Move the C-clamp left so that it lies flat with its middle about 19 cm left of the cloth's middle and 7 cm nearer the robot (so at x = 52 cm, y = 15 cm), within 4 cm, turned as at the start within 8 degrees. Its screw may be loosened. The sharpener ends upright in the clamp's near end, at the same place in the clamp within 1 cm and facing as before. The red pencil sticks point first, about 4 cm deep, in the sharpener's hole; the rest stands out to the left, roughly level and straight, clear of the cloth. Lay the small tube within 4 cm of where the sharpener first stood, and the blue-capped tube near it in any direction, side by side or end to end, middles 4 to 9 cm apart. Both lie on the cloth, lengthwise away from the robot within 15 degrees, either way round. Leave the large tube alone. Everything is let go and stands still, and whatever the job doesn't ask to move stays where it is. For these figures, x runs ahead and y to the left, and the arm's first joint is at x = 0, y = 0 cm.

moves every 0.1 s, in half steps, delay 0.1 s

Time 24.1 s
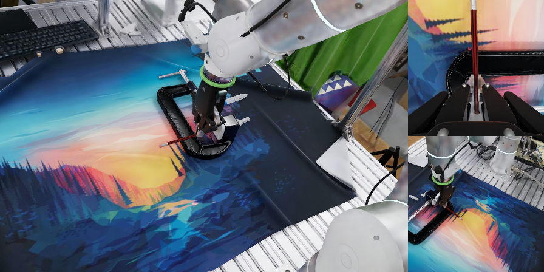C545 R541687437500600500544500410004e583515356

R524500512
R522502513
R522502511
R522502511
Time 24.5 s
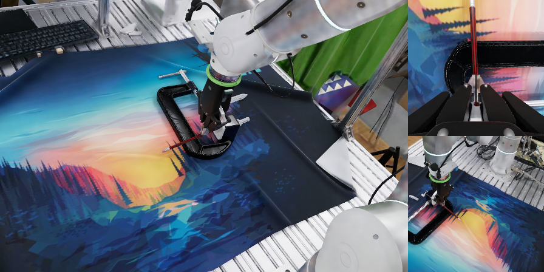C545 R544687439500600500544500410000e584515356

R518502509
R512502505
R508502503
R508502503
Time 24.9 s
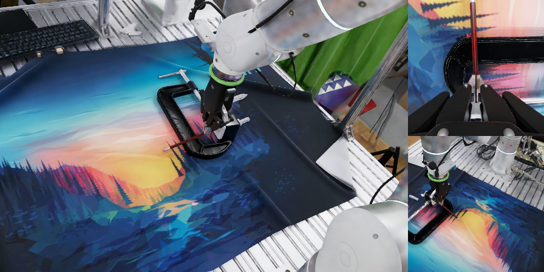C545 R546687440500600501544501410000e584515356

R508502503
R507502501
R507502501
R507502501
R504502500500502500528
R502500499500502500528
R502500499500502500526
R500498500500500500511
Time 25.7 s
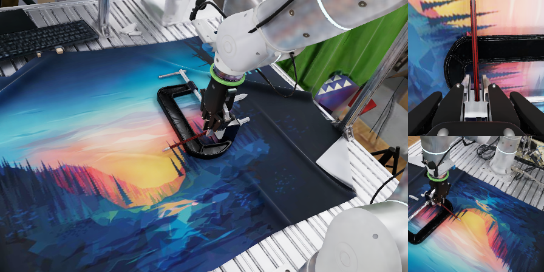C545 R546687440500600501543501410023e584515356

R490504494502500495500
R479508490504500491500
R463514481506498486500
R458518474507498483500
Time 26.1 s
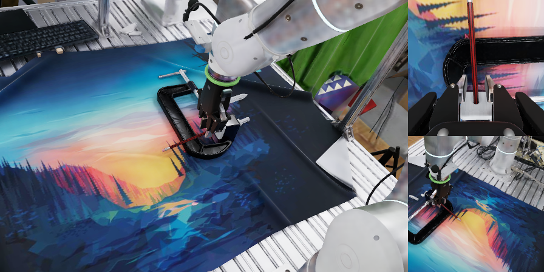C545 R544687439505600503542501409029e582515356

R460520475506496486500
R470520477503496487500
R488514486501498493500
R496508493
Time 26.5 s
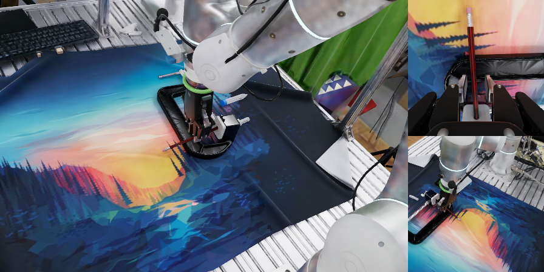C545 R537690436514599507543501410029e576516356

hold
hold
hold
hold
